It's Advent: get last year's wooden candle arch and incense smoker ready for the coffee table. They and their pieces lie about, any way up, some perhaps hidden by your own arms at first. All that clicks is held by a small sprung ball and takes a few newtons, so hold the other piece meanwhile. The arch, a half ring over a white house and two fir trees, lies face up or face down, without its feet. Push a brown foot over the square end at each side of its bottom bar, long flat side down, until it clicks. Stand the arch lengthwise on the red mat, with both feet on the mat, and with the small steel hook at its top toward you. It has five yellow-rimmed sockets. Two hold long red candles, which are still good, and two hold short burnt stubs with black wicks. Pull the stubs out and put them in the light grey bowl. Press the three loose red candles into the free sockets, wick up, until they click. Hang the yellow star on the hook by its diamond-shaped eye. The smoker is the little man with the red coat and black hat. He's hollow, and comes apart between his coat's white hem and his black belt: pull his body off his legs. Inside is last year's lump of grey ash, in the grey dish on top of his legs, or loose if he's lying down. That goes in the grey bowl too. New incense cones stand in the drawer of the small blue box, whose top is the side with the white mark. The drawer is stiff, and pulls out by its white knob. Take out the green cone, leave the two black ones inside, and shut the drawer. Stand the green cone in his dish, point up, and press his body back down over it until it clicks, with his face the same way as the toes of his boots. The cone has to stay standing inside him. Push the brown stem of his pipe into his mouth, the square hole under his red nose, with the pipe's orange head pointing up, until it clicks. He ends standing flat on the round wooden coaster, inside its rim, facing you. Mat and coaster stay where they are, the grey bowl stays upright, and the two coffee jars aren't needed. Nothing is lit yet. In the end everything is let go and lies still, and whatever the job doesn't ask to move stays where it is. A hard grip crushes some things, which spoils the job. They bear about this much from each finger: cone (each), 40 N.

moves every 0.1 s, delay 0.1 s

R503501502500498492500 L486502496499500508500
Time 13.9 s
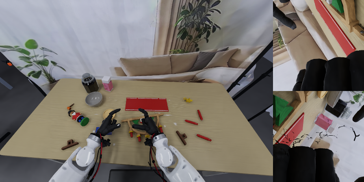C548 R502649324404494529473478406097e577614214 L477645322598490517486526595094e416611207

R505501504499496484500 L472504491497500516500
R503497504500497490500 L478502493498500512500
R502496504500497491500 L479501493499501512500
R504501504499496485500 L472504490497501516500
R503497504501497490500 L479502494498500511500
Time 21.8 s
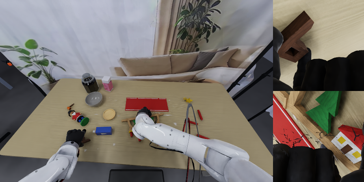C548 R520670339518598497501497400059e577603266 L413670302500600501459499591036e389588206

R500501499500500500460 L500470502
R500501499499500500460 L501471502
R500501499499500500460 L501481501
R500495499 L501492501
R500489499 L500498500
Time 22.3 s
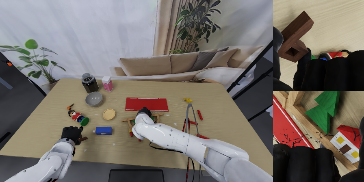C548 R520670338518598497500496400057e577603266 L413660302500600501460499591036e385582206

R499485501 Le504503494
R498484503 L500498501e504503494
R498487503
R499491503 L501498501
R499491503
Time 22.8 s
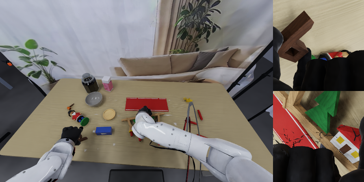C548 R520666338518598496500495400057e578602266 L413660302500600501460499591036e385583205

R499490503
R498489503
R499489503
R499491503
R499494503
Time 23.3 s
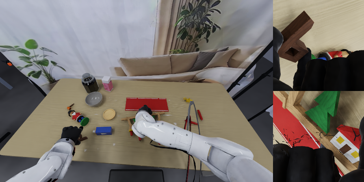C548 R520663338518598496500495400057e579602267 L413659302499600501459498591036e385583205

R499496503
R499496503
R499496503
R499497502
hold
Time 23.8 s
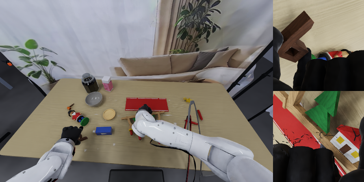C548 R520662338518598496500496400057e580601267 L413659302499600501459498591036e385583205

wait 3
R500500499500492500490
R500500498500484500490
R502500496500481500490
R501500496500481499490
R501500496500481499490
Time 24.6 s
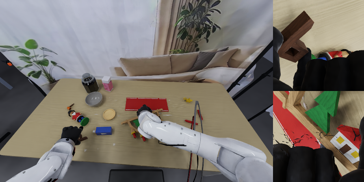C548 R520661338519598501526496403057e587598265 L413659302499600501459498591036e385583205

R501500497500481500490
R502500497500482500490
R502500497500482500490
R501500497500481500490
R502500498500481499490
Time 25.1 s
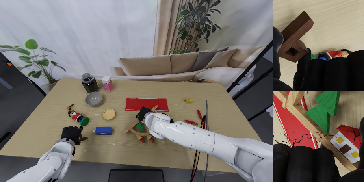C548 R520661336517598507558496418057e596592264 L413659302499600501459498591036e385583205

R502500498500481499490
R502500498500482500490
R503501498500482500490
R504502499500482499490
R504502499500482499490
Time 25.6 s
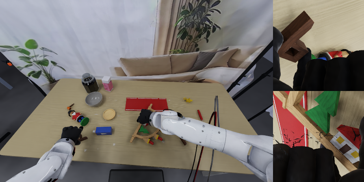C548 R519661334514598512580496441057e602587264 L413659302499600501459498591036e385583205

R504501499500482500490
R504501499500482500490
R504502499500482499490
R503502499500482499490
R503501499500482499490
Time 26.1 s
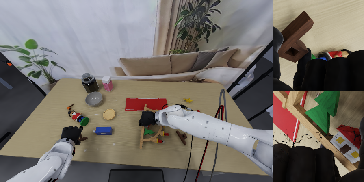C548 R520661333509598516596496472057e604582266 L413659302499600501459498591036e385583205

R503501500500482500490
R502501500500482500490
R503502499500482499490
R502502499500482499490
R502501500500482500490
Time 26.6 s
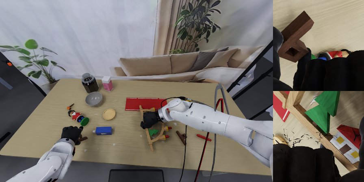C548 R520661331502598519599496510057e601577272 L413659302499600501459498591036e385583205

R502501500500482500490
R503501500500482499490
R502501500500482499490
R502502500500482500490
R502503500500481500490
